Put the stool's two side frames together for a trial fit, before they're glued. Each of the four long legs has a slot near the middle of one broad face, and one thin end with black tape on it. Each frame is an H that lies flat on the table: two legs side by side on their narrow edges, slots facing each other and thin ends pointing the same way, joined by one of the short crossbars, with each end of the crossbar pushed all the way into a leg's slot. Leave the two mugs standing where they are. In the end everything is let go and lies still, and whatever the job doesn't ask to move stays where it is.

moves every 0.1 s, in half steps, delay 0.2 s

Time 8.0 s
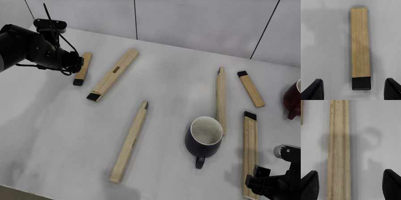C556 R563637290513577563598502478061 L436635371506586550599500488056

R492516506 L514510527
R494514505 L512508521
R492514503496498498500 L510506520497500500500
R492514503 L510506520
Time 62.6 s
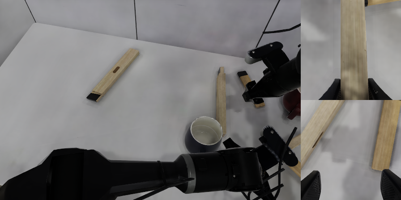C556 R567635344489593535592495540057 L557646295542587525546503411021

R515518549497514510500 L506528498
R519514538499514508500 L502524496
R525510532499512506500 L498520494497496502490
R526506528500512503500 L497520492498496504490
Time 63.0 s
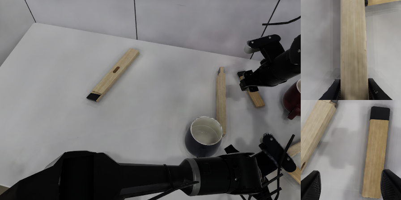C556 R569639354488592537594499533057 L559651294543587523545500411021

R526506520500510503500 L497516492498496504490
R522506516498510504500 L497516492498496504490
R517504509497506502500 L495516494499498506490
R516504505497506502500 L495516494499498506490
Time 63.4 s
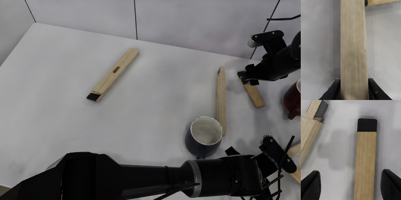C556 R571640359488591539596500529057 L560652293544587522547499411021

R518502504498506501500 L494514495499498506490
R519502505498508501500 L494514495499498506490
R522502506498508501500 L494514495499498506490
R518502504498506501500 L492514496498498507490
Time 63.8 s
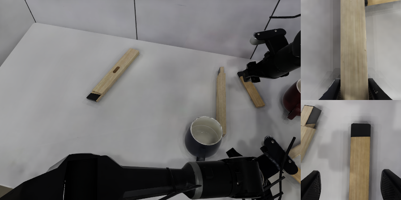C556 R573640362488591540596501526057 L561653293544587522547499412022

R514504499 L492514496498498507490
R511504494 L489514496499498508490
R508502494 L488512497499498508490
R508502494 L488512497501498507490
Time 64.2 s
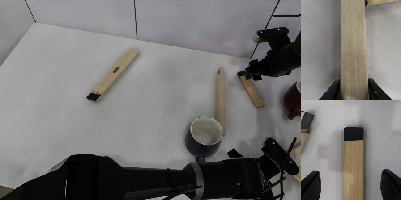C556 R575640363488591541597501525057 L561653293545587522547499412022

R508502494 L489514499499498506490
R506502495 L490514497
R505502496 L490512500
L490512500
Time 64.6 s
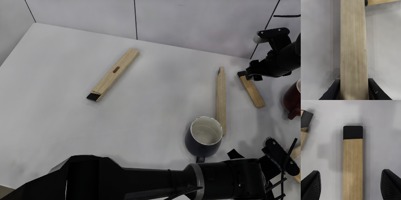C556 R575640363488591540597502524057 L561653292544587523547499412022

L492512499
L494508499
L497506500
L497504500
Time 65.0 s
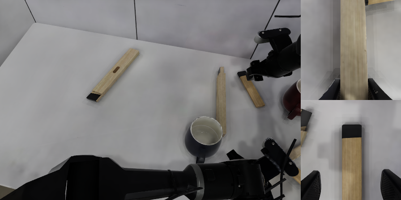C556 R576640363488591540597502524057 L561653292543587523547499412022

L497504500
L497504500
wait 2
L500502497
L504502495
L507502489
L512502483
L512502483
L513502485
L510502487500504500524
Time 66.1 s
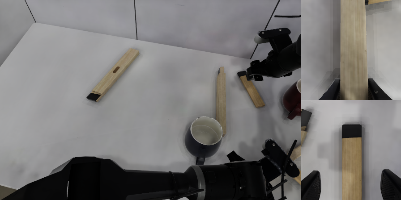C556 R576640363488591540597502524057 L561653291542588523549499413022

L511502489500504500524
L513500490500504497520
L516488495499504493500
L518488497501504492500
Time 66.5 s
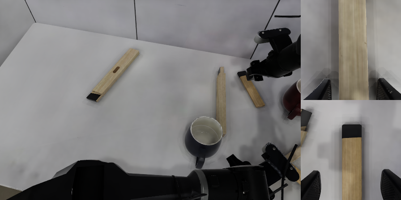C556 R576640363488591540597502524057 L560655290539589523549501413043

L518488497501504492500
L515488496499502493500
L513488497501502494500
L510490500
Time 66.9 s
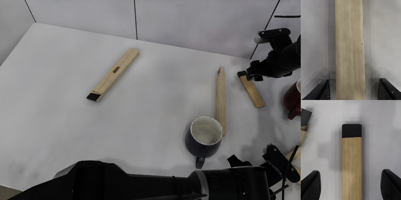C556 R576640362488591540597502524057 L560655290539589523548501412044

L503476500
L496466498
L484442495500500497515
L472418494499498498515
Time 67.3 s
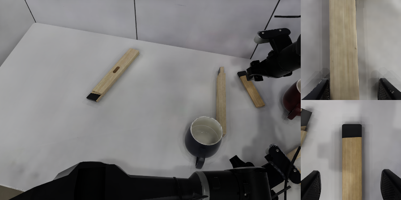C556 R576640362488591540597502524057 L562655289541588523547501412044

L451406515498494501508
L436406535498492501500
L415414561497488502500
L403418578497484502500
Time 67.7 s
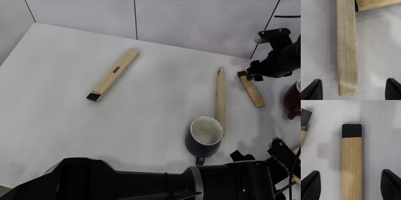C556 R576640362488591540597502524057 L557641289543587522548499412058

L404434579496484505500
L410448570496484505500
L416460558496486505500
L438474538496490505500
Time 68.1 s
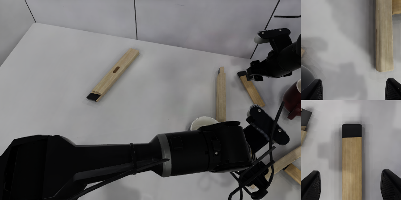C556 R576640362488591540597502524057 L546630299542588524553498415058

L437478539498490504500
L427480544496488505500
L417478549496486505500
L435480540497488502500
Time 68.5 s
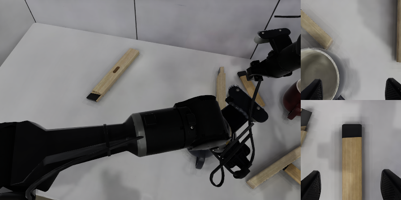C556 R576640362488591540597502524057 L535625306539589525558497419058

L431484538498488504500
L425488540496486505500
L413490545495486506500
L431492536495488504500
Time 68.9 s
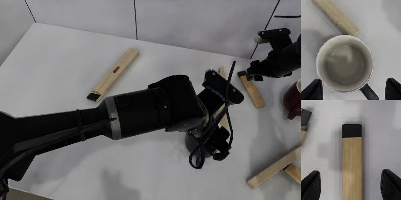C556 R576640362488591540597502524057 L525622312537589526563497422058

L429498535495488504500
L423502537495486506500
L415504543495484506500
L433502534495486504500
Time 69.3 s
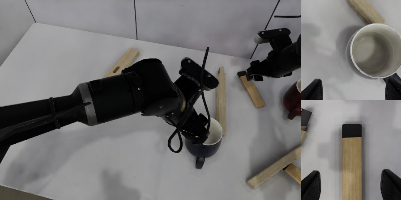C556 R576640362488591540597502524057 L516621317534590526567496426058

L431508536495486504500
L427512536495486504500
L418516541495484504500
L437510533497488502500
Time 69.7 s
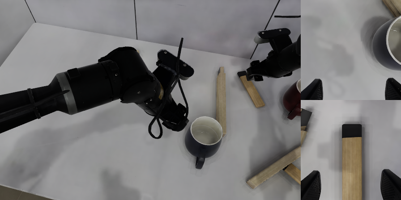C556 R576640362488591540597502524057 L505622323530592526572496431058

L437514533497488502500
L434520536497488502500
L423526542495486504500
L440520534497488502500
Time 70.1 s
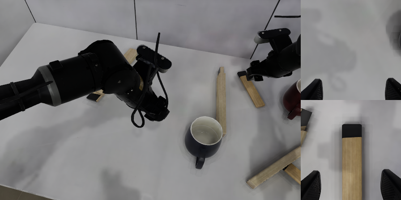C556 R576640362488591540597502524057 L495625328527593526577496436058

L440522534497488500500
L437524536499488498500
L426530542499488498500
L442522533500490500500
